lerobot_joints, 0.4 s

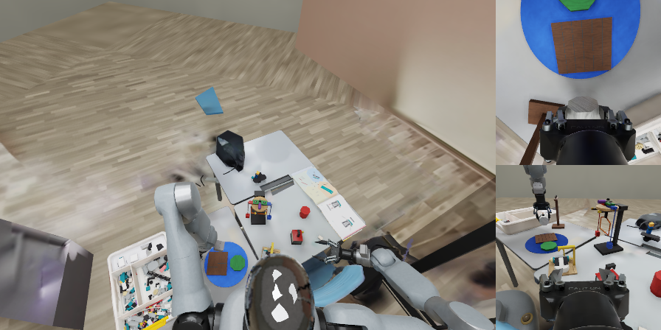R joints -47 2 -21 95 59 27 -51, 354 -264 162, 28 86 -43, 95 -30 1, 73. L joints 113 77 -30 -120 -75 23 4, 314 330 79, 2 29 -96, -100 4 0, 57. Camera -56 63 1292, 64 2 -77, 5 -100 1
{"right_j1.pos": -47.1, "right_j2.pos": 2.0, "right_j3.pos": -21.0, "right_j4.pos": 94.7, "right_j5.pos": 58.6, "right_j6.pos": 26.8, "right_j7.pos": -51.0, "right_grip.pos": 72, "left_j1.pos": 113.1, "left_j2.pos": 77.1, "left_j3.pos": -30.1, "left_j4.pos": -120.4, "left_j5.pos": -75.1, "left_j6.pos": 23.4, "left_j7.pos": 3.8, "left_grip.pos": 57}

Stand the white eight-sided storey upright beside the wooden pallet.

{"right_j1.pos": -47.1, "right_j2.pos": 2.0, "right_j3.pos": -21.0, "right_j4.pos": 94.7, "right_j5.pos": 58.6, "right_j6.pos": 26.8, "right_j7.pos": -51.0, "right_grip.pos": 73, "left_j1.pos": 112.1, "left_j2.pos": 76.7, "left_j3.pos": -31.6, "left_j4.pos": -117.4, "left_j5.pos": -58.1, "left_j6.pos": 18.8, "left_j7.pos": 7.8, "left_grip.pos": 16}
